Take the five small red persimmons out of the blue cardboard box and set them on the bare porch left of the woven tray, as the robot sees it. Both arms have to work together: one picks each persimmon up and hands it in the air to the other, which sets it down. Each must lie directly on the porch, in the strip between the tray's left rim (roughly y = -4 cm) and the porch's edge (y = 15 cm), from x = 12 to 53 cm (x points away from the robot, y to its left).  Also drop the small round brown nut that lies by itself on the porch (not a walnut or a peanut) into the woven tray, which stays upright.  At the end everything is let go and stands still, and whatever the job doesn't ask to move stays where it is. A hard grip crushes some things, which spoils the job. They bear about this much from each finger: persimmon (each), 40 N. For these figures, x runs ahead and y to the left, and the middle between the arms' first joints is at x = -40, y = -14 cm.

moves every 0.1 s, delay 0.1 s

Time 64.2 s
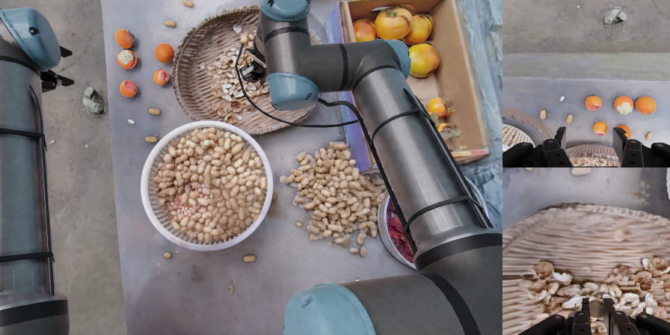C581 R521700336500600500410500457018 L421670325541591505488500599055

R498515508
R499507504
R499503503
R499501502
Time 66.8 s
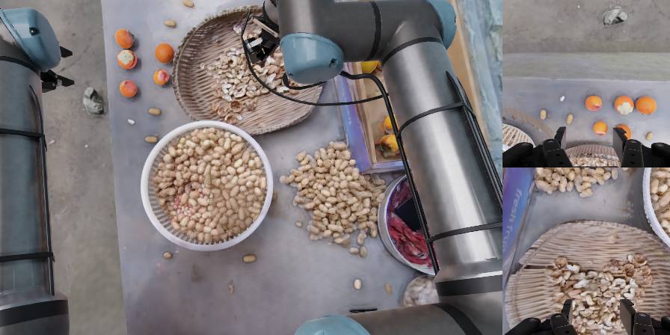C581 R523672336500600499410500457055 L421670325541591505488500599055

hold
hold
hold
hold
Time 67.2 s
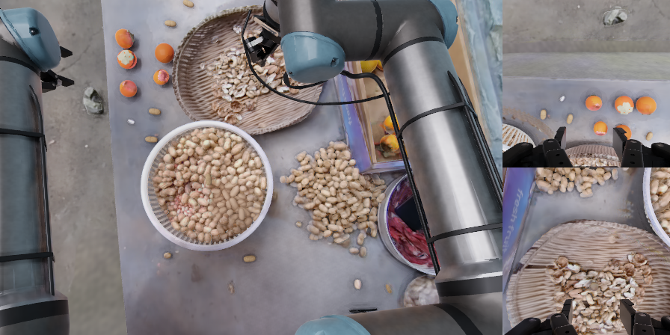C581 R523672336500600500410500457055 L421670325541591505488500599055

hold
hold
hold
hold
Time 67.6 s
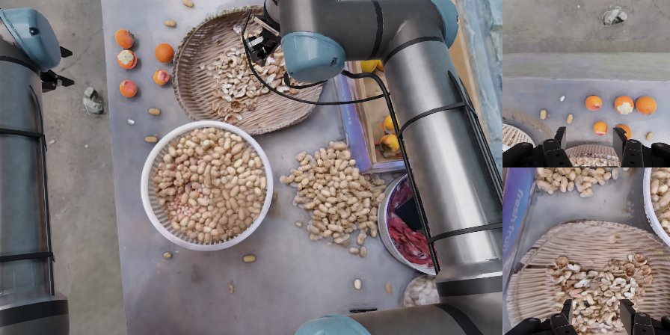C581 R524672336500600500410500457055 L421670325541591505488500599055

hold
hold
hold
hold
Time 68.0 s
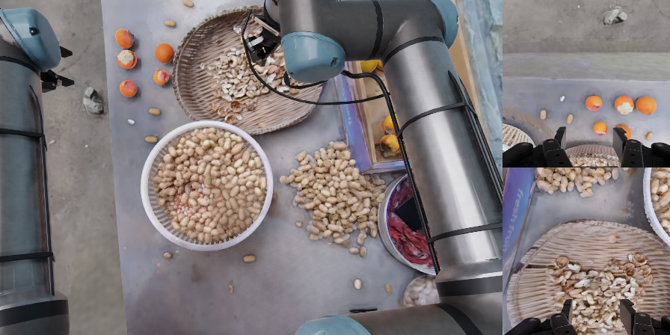C581 R523671336500600500410500457055 L421670325541591505488500599055

hold
hold
hold
hold
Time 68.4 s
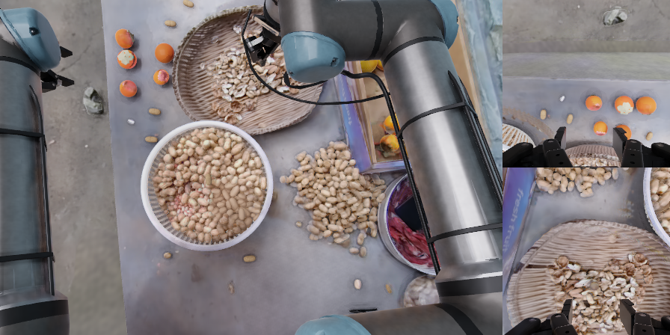C581 R523671336500600500410500457055 L421670325541591505488500599055

done
